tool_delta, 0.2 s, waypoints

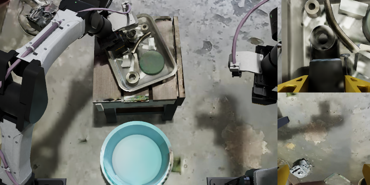R 323 708 271, 1 100 -1, 20 1 98, 91. L -69 799 455, 37 90 23, 39 7 -92, 38. Camera 1201, 0 95 32, 100 0 0

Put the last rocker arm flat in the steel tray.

R500500500500500500499 L497501511499500503462
